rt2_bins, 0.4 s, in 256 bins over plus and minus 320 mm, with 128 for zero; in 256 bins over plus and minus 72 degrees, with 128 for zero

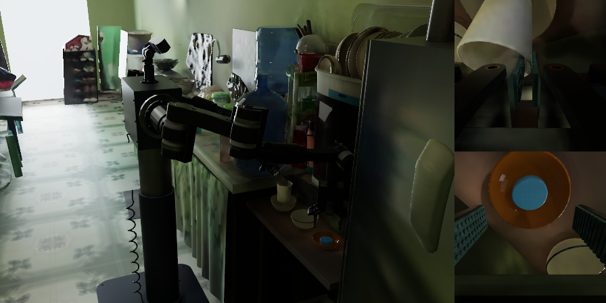R 551 -486 83, 12 18 -98, -83 56 0, 82. L 560 -129 129, 57 -36 -74, 47 88 -7, 7. Camera -332 -1656 908, 35 87 -34, 93 -37 0

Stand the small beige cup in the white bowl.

0 128 128 128 128 128 128 0 128 128 120 128 128 128 253
